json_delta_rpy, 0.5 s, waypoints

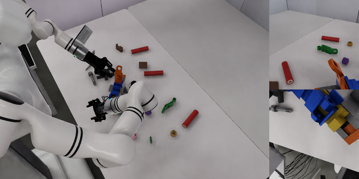R 204 -44 105, -41 55 -73, -10 -82 -56, 46. L 363 90 115, 53 -65 -55, -79 -62 -4, 27. Camera 115 -540 935, 29 50 -82, 86 -51 0

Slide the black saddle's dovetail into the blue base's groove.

{"right": {"position": {"x": 0.0, "y": 0.1, "z": 0.1}, "grip": 0.71}, "left": {"position": {"x": -0.4, "y": 43.7, "z": -18.5}, "rotation": {"roll": 25.9, "pitch": 9.2, "yaw": -19.6}, "grip": 0.44}}
